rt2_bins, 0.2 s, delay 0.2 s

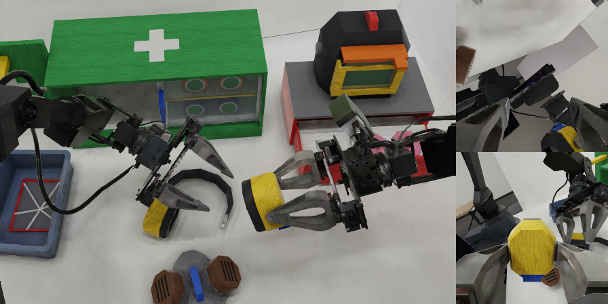R 200 -22 248, -8 96 -29, 92 -4 -38, 56. L 271 52 155, -40 -79 -46, 55 -61 57, 58. Camera -104 59 826, 55 -4 -83, -7 -100 0

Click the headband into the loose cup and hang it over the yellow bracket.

0 128 128 128 128 128 128 201 134 124 121 129 84 82 71
